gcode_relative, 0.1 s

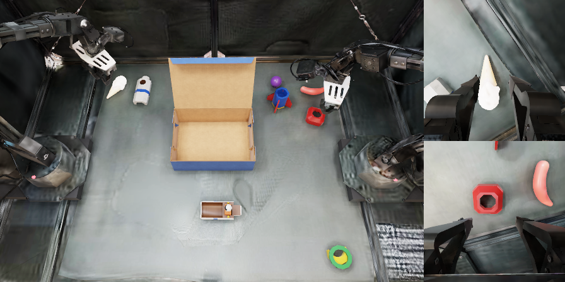R 196 -345 81, 0 -1 -100, 95 -32 0, 60. L 292 364 75, -4 3 -100, 61 80 0, 35. Camera -295 -15 828, 43 2 -90, 1 -100 -2

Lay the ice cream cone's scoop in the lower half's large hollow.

T1 G91 G1 X0.0 Y0.0 Z0.0 A0.0 B0.0 C0.0 S60.1
T2 G91 G1 X0.1 Y0.0 Z-0.4 A0.0 B0.0 C0.0 S35.7
